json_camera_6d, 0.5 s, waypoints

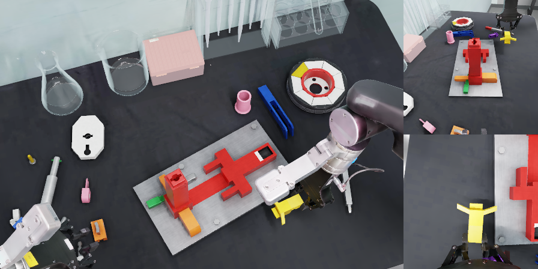R 183 115 1078, -22 54 81, -49 -78 39, 20. L -198 181 1007, 62 -15 77, 58 76 -31, 21. Camera 1089, 0 -44 -90
{"right": {"position": [0.183, 0.115, 1.078], "rotation": [-0.841, 0.316, -0.439, -0.495, -0.777, 0.388], "gripper": 0.020}, "left": {"position": [-0.198, 0.181, 1.007], "rotation": [0.532, -0.637, -0.558, 0.575, 0.755, -0.314], "gripper": 0.021}}

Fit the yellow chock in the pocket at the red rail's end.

{"right": {"position": [0.173, 0.066, 1.078], "rotation": [-0.855, 0.402, -0.327, -0.514, -0.737, 0.439], "gripper": 0.000}, "left": {"position": [-0.198, 0.181, 1.007], "rotation": [0.532, -0.636, -0.558, 0.575, 0.756, -0.313], "gripper": 0.021}}
